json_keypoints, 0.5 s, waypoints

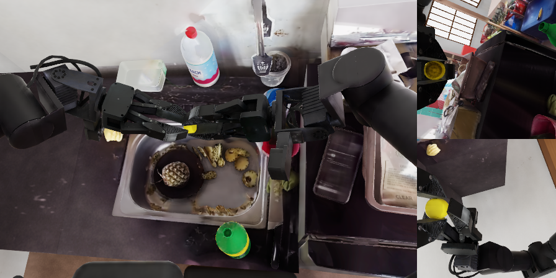R 406 -26 500, 0 99 -17, 26 17 95, 29. L 405 -7 498, -15 -91 -40, 97 -5 -25, 28. Camera 146 -199 1115, 34 20 -92, 7 -98 -19
{"right": {"points": [406.9, -143.9, 520.7, 399.9, -29.8, 476.8, 412.7, -21.6, 523.3]}, "left": {"points": [422.3, 101.9, 546.0, 428.1, -7.8, 492.0, 381.2, -5.6, 504.3]}}

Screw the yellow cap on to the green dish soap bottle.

{"right": {"points": [406.8, -143.9, 520.7, 402.5, -28.1, 486.2, 410.2, -23.2, 513.9]}, "left": {"points": [422.3, 101.7, 546.4, 447.0, -8.9, 487.4, 362.3, -4.9, 509.5]}}
